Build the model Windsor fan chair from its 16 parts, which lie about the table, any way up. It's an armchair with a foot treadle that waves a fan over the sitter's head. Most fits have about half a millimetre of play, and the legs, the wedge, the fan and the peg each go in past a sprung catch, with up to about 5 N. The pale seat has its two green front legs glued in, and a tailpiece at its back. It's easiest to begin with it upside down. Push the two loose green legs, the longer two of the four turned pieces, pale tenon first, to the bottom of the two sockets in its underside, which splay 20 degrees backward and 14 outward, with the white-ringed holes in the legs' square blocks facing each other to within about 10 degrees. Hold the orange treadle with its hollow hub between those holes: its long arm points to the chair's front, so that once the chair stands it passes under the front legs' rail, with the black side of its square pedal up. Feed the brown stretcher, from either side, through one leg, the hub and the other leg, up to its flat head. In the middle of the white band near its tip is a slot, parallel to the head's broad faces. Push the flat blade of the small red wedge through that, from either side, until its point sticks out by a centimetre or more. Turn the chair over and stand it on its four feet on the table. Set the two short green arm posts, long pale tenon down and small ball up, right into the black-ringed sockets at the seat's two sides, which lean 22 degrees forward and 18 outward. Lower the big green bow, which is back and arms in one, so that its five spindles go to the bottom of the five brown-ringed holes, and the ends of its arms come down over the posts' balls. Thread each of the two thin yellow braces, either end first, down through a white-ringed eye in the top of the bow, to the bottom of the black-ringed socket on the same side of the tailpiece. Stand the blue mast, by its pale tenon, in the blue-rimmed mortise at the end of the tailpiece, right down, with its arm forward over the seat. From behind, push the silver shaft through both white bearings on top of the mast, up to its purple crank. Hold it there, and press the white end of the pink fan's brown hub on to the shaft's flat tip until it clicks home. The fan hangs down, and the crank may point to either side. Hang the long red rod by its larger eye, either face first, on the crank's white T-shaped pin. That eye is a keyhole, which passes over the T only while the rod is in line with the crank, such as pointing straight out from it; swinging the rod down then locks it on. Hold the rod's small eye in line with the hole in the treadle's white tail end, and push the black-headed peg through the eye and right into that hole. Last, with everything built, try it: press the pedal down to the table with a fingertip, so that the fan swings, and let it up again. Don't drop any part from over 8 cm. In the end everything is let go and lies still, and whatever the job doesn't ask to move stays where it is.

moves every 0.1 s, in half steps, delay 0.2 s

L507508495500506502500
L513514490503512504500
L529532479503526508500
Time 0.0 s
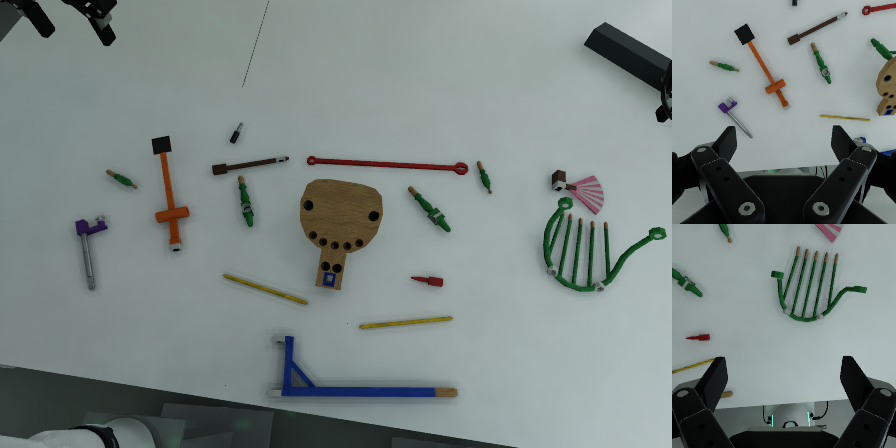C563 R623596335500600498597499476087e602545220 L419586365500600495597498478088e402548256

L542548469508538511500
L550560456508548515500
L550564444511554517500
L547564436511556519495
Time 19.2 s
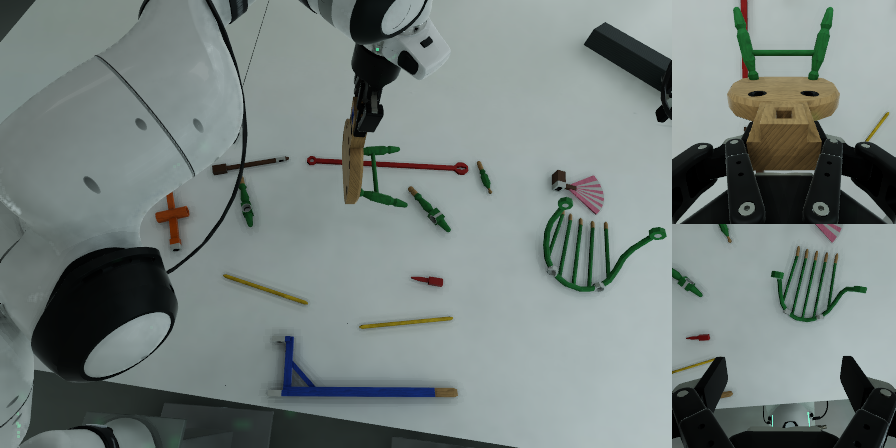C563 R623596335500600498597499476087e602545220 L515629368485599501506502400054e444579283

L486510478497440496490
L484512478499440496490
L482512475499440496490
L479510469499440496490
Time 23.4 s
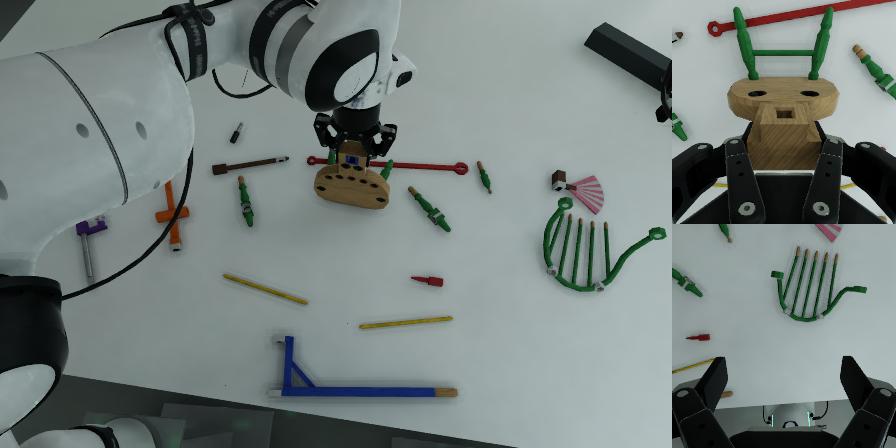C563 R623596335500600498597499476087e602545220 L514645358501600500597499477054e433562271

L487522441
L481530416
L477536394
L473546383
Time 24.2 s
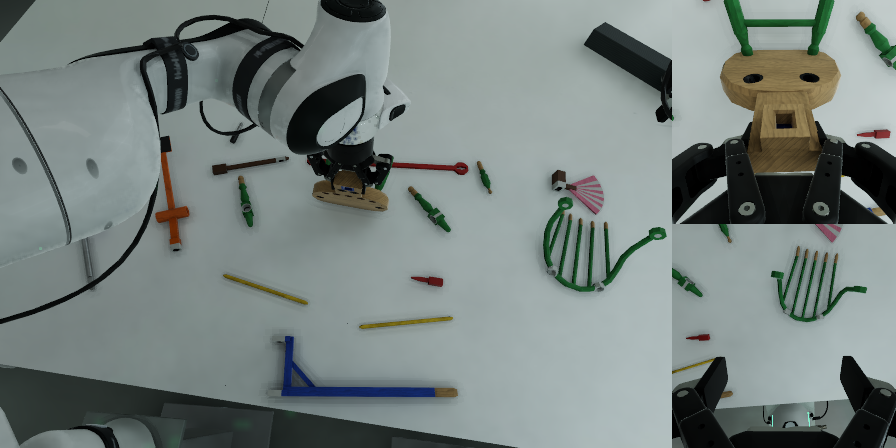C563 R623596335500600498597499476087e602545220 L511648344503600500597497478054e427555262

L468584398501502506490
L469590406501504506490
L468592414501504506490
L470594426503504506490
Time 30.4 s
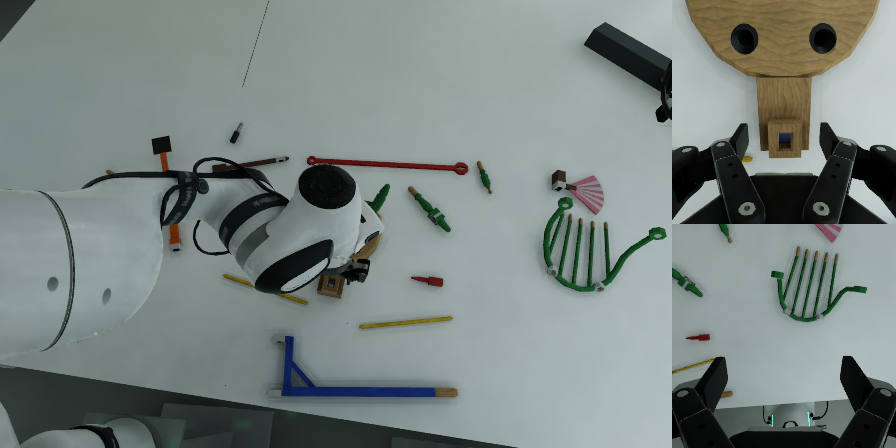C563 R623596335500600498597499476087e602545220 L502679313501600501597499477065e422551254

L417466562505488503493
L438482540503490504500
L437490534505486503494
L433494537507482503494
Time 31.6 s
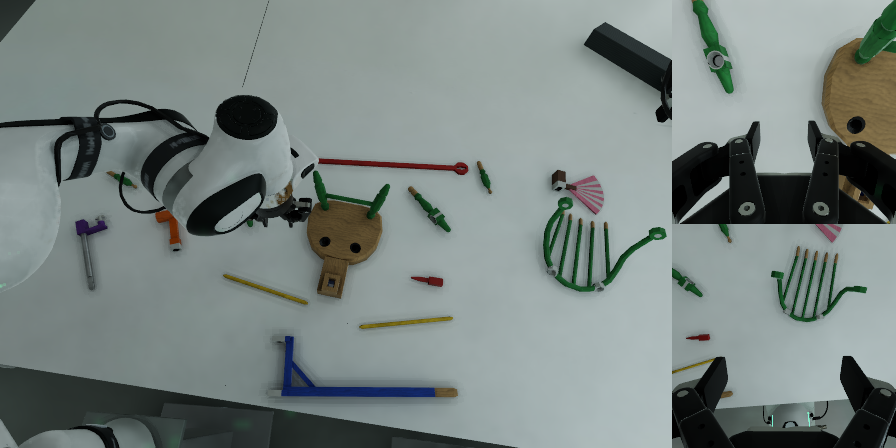C563 R623596335500600498597499476087e602545220 L475668339496599512600504499048e411547251

L429518548514470498500
L441516538512476498500
L443524537510478496500
L451530534510478496500
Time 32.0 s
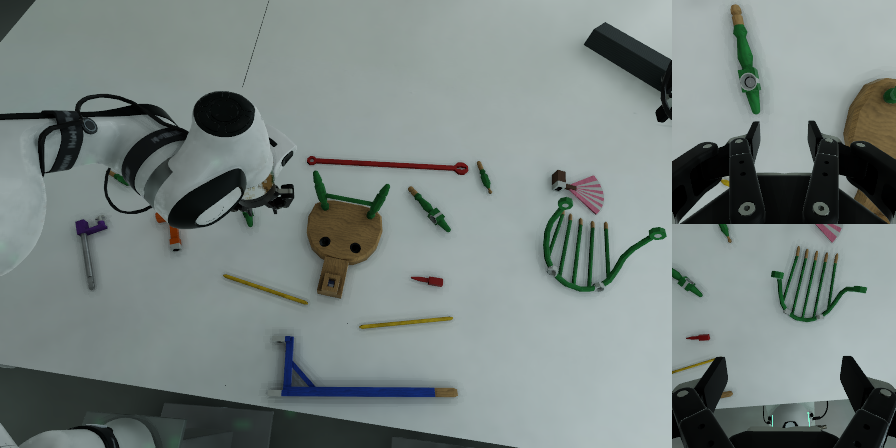C563 R623596335500600498597499476087e602545220 L466669346495598518599503511048e409547252

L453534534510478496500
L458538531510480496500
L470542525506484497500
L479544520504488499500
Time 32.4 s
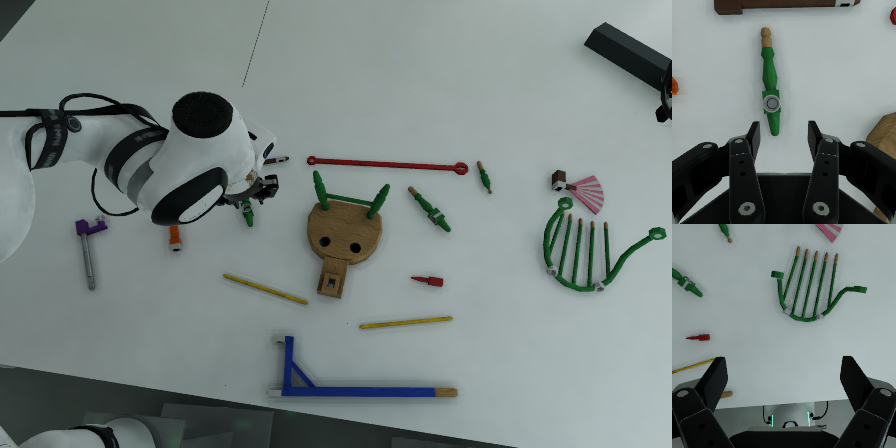C563 R623596335500600498597499476087e602545220 L459671352494597523598502520048e409548253

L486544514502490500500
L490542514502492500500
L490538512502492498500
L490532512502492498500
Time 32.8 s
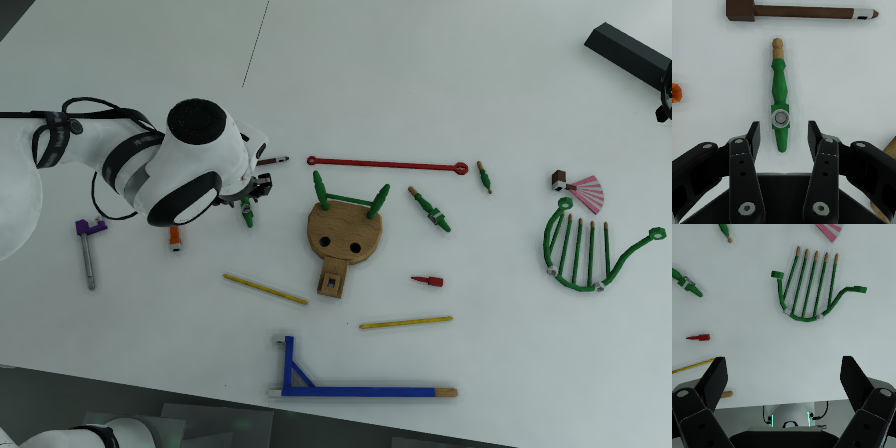C563 R623596335500600498597499476087e602545220 L456674354493597524597501523048e409548255

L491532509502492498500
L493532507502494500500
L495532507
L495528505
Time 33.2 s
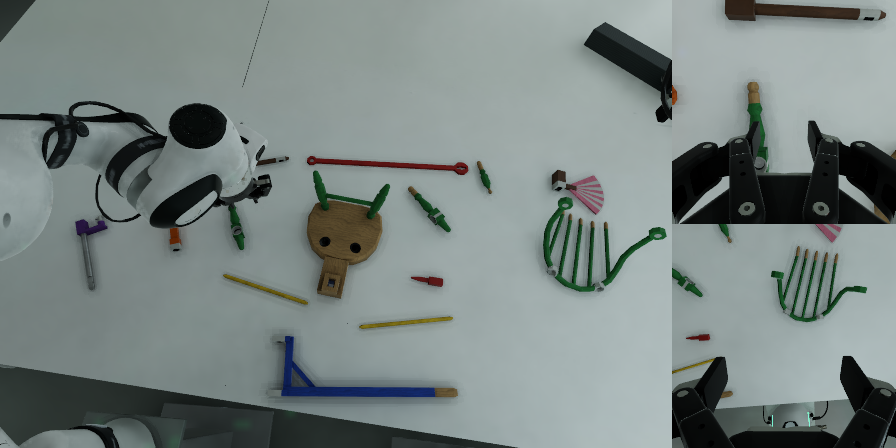C563 R623596335500600498597499476087e602545220 L455677356493597525597500525048e410549257

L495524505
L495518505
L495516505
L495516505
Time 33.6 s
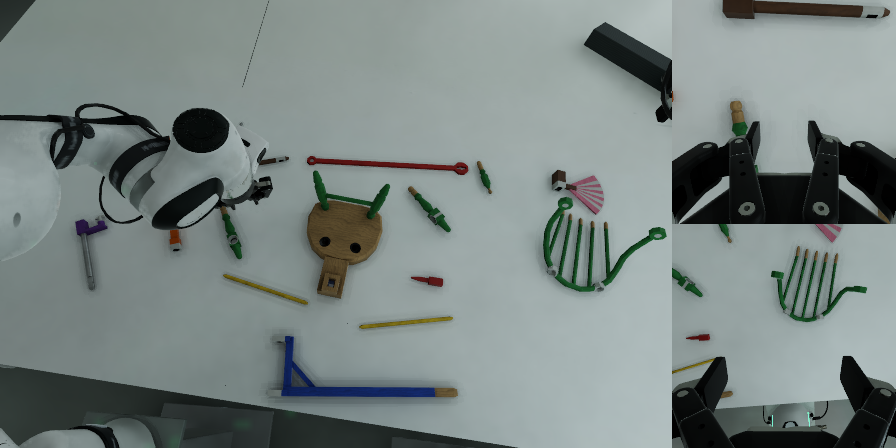C563 R623596335500600498597499476087e602545220 L455679356493597525597501524048e411549258

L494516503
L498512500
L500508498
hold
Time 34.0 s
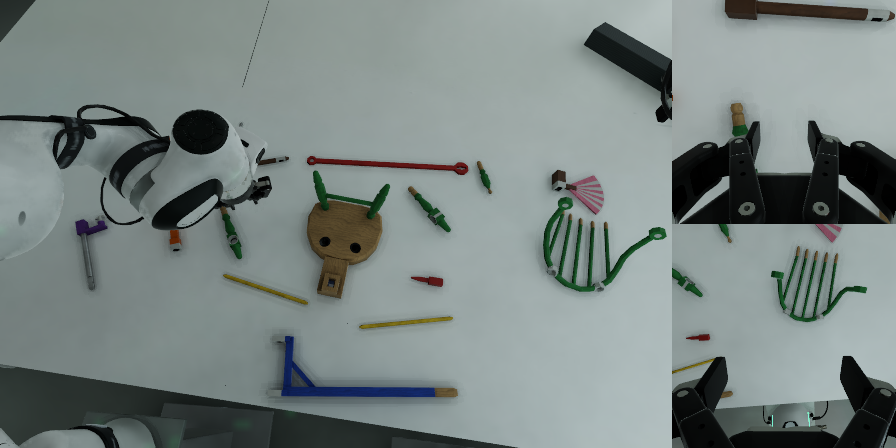C563 R623596335500600498597499476087e602545220 L455680356493596525596500526048e412550259

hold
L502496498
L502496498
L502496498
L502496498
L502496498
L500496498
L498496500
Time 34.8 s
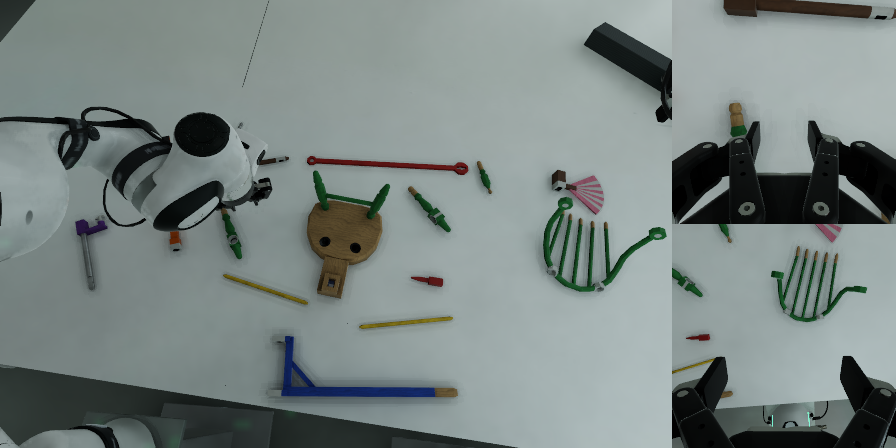C563 R623596335500600498597499476087e602545220 L455681356493597525596500527048e412550260

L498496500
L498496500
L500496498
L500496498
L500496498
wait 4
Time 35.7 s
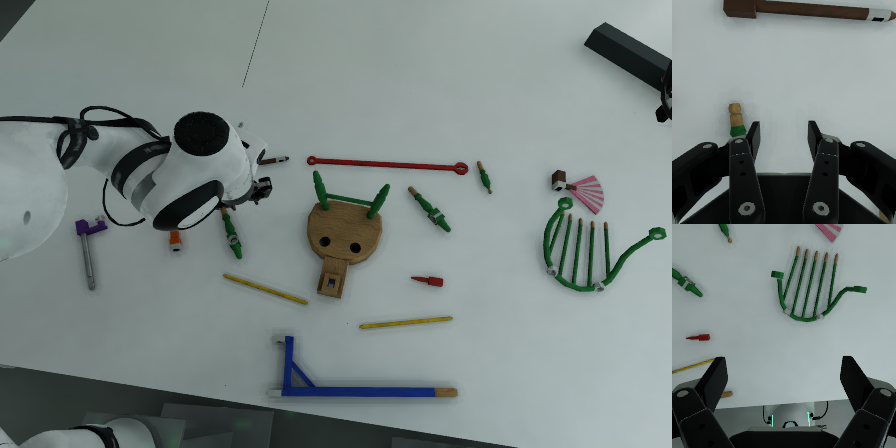C563 R623596335500600498597499476087e602545220 L455681357493596526596500527048e412550259

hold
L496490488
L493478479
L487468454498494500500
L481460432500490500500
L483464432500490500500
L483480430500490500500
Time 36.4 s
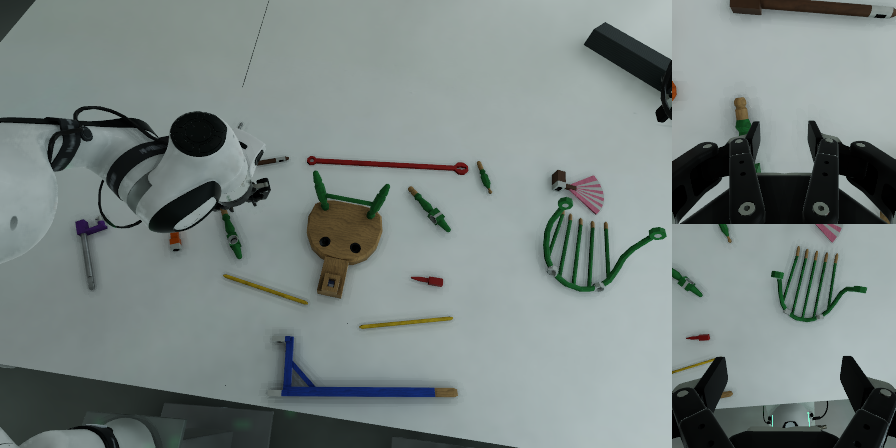C563 R623596335500600498597499476087e602545220 L454679354492597525596500528048e410549256

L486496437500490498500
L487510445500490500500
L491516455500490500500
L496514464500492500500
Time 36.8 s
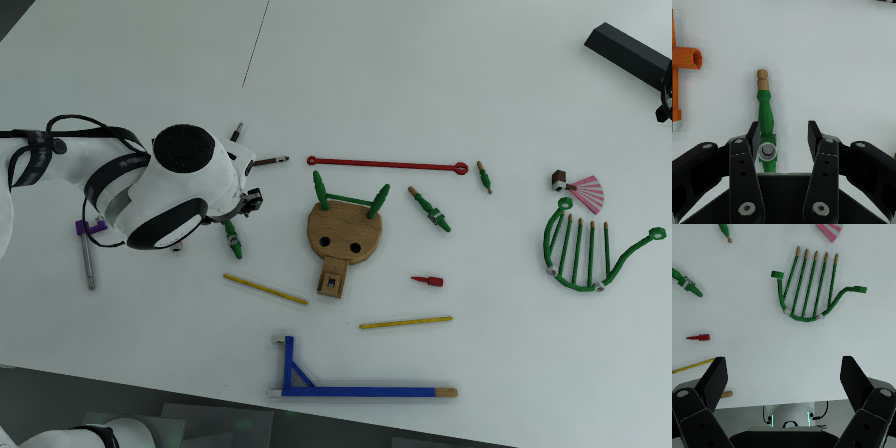C563 R623596335500600498597499476087e602545220 L451676344491597524594500533048e405546249

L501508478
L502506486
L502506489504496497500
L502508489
